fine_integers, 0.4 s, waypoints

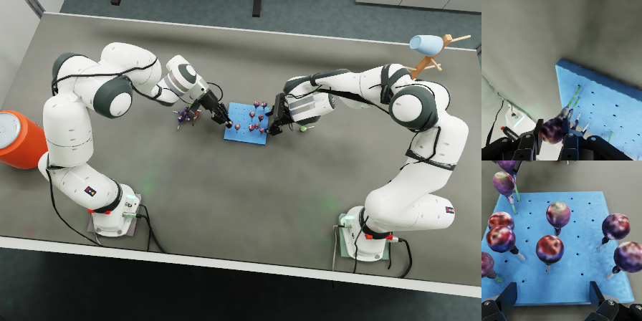R 429 -85 21, 5 67 -74, 100 -7 1, 84. L 374 80 85, -46 -69 -56, 83 -11 -55, 26. Camera -200 -5 1206, 34 2 -94, 9 -100 2
42896,-8478,2053,-18604,-17459,-7200,8446,37388,7991,8532,17560,20146,-14110,2584

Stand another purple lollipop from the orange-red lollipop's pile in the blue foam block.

42907,-8459,156,-18565,-17476,-7077,8486,36906,7964,8040,18174,19481,-13887,32
